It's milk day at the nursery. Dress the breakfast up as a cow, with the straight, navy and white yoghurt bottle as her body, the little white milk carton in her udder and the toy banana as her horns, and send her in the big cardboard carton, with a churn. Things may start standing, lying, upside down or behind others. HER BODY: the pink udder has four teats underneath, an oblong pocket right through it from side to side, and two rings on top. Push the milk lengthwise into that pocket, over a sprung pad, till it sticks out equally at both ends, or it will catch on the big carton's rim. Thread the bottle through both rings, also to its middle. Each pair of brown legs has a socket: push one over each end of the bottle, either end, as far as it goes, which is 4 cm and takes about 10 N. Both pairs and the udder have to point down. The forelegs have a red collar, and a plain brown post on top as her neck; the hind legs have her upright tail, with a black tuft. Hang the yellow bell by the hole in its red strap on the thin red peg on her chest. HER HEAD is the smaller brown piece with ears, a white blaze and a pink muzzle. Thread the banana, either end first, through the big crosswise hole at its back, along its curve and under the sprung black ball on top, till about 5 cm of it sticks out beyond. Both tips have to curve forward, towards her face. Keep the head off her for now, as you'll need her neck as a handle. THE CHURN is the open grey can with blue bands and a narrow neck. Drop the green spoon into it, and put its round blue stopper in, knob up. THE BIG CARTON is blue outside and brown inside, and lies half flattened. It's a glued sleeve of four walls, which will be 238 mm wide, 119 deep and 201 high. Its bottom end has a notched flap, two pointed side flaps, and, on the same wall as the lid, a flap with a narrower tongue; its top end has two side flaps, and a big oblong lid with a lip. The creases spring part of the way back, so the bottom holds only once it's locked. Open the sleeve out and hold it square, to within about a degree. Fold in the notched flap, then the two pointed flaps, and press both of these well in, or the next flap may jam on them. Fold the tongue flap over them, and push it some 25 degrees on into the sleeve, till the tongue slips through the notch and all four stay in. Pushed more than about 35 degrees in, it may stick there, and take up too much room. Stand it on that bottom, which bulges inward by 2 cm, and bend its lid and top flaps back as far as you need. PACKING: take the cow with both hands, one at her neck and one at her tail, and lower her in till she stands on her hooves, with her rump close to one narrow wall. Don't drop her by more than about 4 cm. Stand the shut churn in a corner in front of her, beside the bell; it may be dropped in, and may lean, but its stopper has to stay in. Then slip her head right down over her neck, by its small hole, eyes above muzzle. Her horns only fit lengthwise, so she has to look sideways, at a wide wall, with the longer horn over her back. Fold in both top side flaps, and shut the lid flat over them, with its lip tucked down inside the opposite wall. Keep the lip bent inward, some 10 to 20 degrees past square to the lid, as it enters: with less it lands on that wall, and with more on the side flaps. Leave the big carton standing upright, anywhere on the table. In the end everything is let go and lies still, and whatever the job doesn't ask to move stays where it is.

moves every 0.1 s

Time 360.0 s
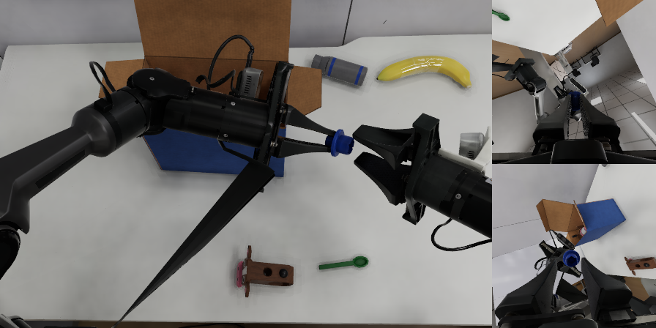C566 R528635315429535561514592464042 L521640321595527484527452584015

R518502496502494487500
R515507509504493481500
R515512519505493478500 L497507498505503504500
R516517523504492476500 L494515497512505508500
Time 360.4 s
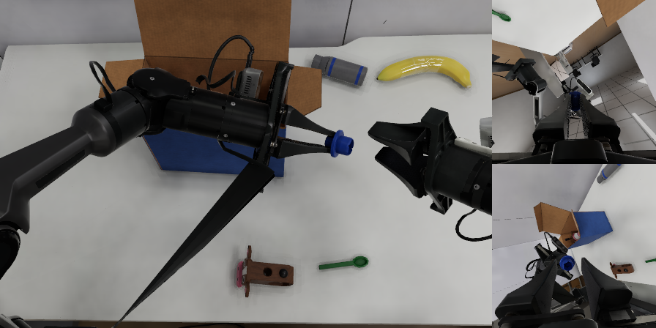C566 R533635317432543559530590469042 L521640321595527484528452583015

R517519524504491476513 L491521496517507512500
R517519525504491476513 L490524496519508513500
R517520525504490476507 L490524498521507513500
R518521525504489476500 L490523498522507513500
